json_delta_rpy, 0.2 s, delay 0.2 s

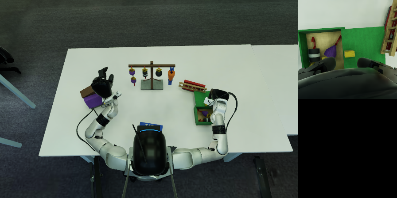R 332 -345 115, 14 25 -96, 99 -9 12, 36, tips -30 64 129, -30 107 124, -56 44 53. L 405 197 302, 96 -27 0, 6 22 97, 47, tips 27 55 123, 31 114 125, 53 41 49. Camera -126 -10 995, 48 1 -88, 0 -100 -2

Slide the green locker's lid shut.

{"right": {"position": {"x": 4.6, "y": 1.6, "z": -3.9}, "rotation": {"roll": -0.5, "pitch": 2.4, "yaw": 1.5}, "grip": 0.43}, "left": {"grip": 0.47}}
